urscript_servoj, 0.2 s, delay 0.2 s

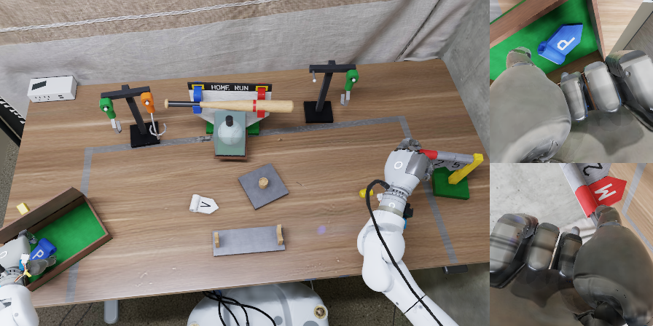R joints -64 -36 -23 -105 -126 -48 43, 531 -438 170, 31 -83 -46, -64 17 -75, 37, tips -52 -136 240, -48 -182 240, -21 -138 141, 0 -139 138, 20 -145 131. L joints 93 47 -23 -112 37 25 -23, 436 557 63, 17 2 -98, 68 72 14, 59, tips -58 127 237, -57 197 237, -21 140 139, 0 142 135, 20 148 127. Camera 115 69 1030, 47 -6 -88, -13 -99 0
servoj([-1.1253, -0.6293, -0.3952, -1.8404, -2.1944, -0.8453, 0.7588]) # right
rq_move(156) # right
set_thumb([-0.052, -0.136, 0.240]) # right
set_index([-0.048, -0.182, 0.240]) # right
set_middle([-0.021, -0.138, 0.141]) # right
set_ring([0.000, -0.139, 0.138]) # right
set_little([0.020, -0.145, 0.131]) # right
servoj([1.6270, 0.8168, -0.3992, -1.9552, 0.6375, 0.4440, -0.3954]) # left
rq_move(96) # left
set_thumb([-0.058, 0.127, 0.237]) # left
set_index([-0.057, 0.197, 0.237]) # left
set_middle([-0.021, 0.140, 0.139]) # left
set_ring([0.000, 0.142, 0.135]) # left
set_little([0.020, 0.148, 0.127]) # left

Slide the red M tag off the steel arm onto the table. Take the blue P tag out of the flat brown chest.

rq_move(146) # right
set_thumb([-0.051, -0.137, 0.240]) # right
servoj([1.6219, 0.8138, -0.3963, -1.9551, 0.6403, 0.4438, -0.3893]) # left
rq_move(100) # left
set_thumb([-0.058, 0.126, 0.237]) # left
